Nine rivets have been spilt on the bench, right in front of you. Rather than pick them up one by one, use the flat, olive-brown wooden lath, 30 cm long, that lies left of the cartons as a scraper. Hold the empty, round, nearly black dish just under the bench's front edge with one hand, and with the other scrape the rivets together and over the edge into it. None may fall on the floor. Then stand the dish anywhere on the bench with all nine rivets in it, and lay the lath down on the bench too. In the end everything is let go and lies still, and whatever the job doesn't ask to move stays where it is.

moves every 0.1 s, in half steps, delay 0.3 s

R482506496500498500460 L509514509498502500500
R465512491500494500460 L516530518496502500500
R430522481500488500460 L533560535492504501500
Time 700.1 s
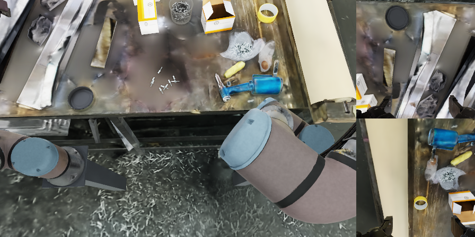C570 R617633395498588548400500495088 L366634382498589546400500495088

R400532474500484500490 L547586551488506501500
R363544463500478500466 L566616569482508500500
R336552456500472500481 L578640582480510502500
R314560450502468500492 L590660591476512502500
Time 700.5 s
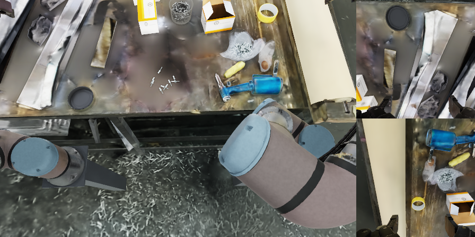C570 R613634394497588548400500493066 L368637384498589545400500496088

R300564444502466500492 L595672598476512502500
R295566442502466500500 L597678600474514501500
R291568441500464500500 L599680602474514501500
R289568439500464500500 L599682602474514501500
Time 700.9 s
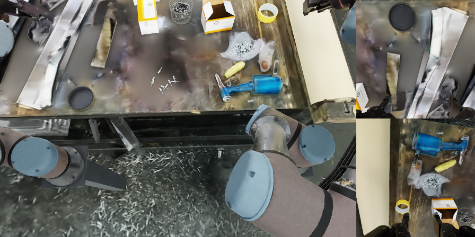C570 R594640389491588547402500482039 L376653394499593537400499500088

R289568439500464500500 L599684602474514501500
R287570439500464502500 L597686598474512501500
R287568439502464502500 L595688598476512502500
R287568439502466502500 L588692591476510500500
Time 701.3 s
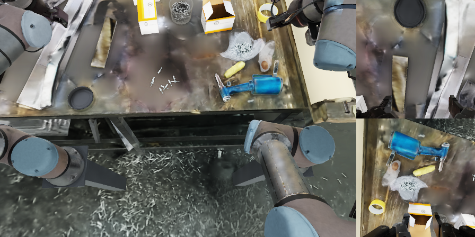C570 R569648383485588546405500468039 L388674406501596527400499505088

R285570439502466500500 L580696584478510500500
R285570439500466500500 L564690567480508500500
R285570437500464500500 L547682551484506500500
R285570437500464500500 L533652535488504501500
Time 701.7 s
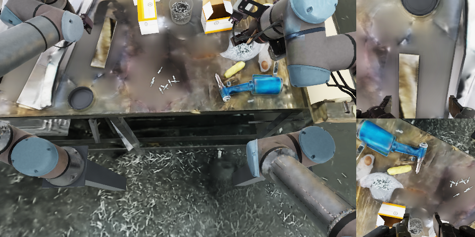C570 R544656376477587543411500454039 L399697418501599516401499510088

R285570437500464500500 L522626524492502501500
R285568439502464502500 L515584515
R285568439502464502500 L509552511
R285568439502464502500 L506528505
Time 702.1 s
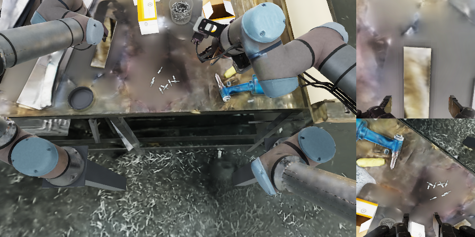C570 R518665369471588539419500441039 L406718424501600509401500513088

R285568439502464502500 L504514502
R285570439500464500500 L502508502
R285570439500464500500 L502504502
R285570439500464500500
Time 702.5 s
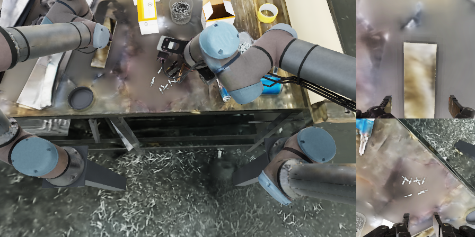C570 R492673362465587535429500430039 L407726426501600507401500513088

R285570439500466500500
R285570439502464502500
R285572441502464502500
R287576443502464502500
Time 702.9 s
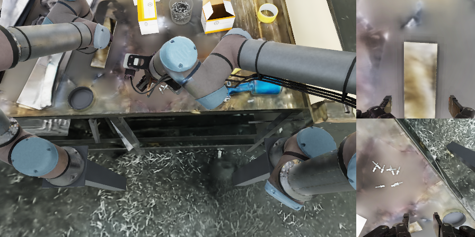C570 R467681355461587529440500420039 L407727426501600507401500513088

R288580447500466500500
R289588455500468500500
R291596461500468500500
R299608478500472500500
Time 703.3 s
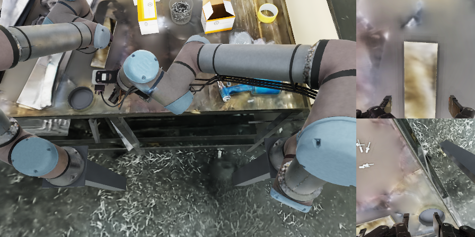C570 R441690348456587523453500412039 L407727426501600507401500513088

R308620491500474500500
R331622506500480500500
R350622515500484500500
R382606517500488500500
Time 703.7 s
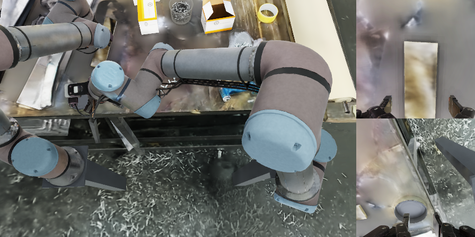C570 R416701344454587517465500406039 L407727426501600507401500513088

R406588517500490502500
R437560512500494502500
R461538508
R478522504
